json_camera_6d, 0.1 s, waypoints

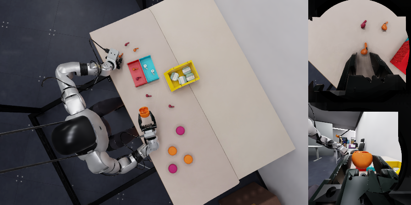R -45 58 922, -25 -95 -18, 97 -25 -2, 49. L -206 -262 1091, 30 -57 76, 90 44 -2, 31. Camera 1077, 0 -8 -100
{"right": {"position": [-0.045, 0.058, 0.922], "rotation": [0.023, 0.177, -0.984, 0.967, -0.254, -0.023], "gripper": 0.049}, "left": {"position": [-0.206, -0.262, 1.091], "rotation": [0.320, -0.694, -0.645, 0.900, 0.435, -0.023], "gripper": 0.031}}

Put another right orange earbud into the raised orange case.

{"right": {"position": [-0.045, 0.057, 0.922], "rotation": [0.023, 0.178, -0.984, 0.967, -0.254, -0.024], "gripper": 0.006}, "left": {"position": [-0.205, -0.262, 1.091], "rotation": [0.305, -0.692, -0.654, 0.905, 0.424, -0.026], "gripper": 0.030}}
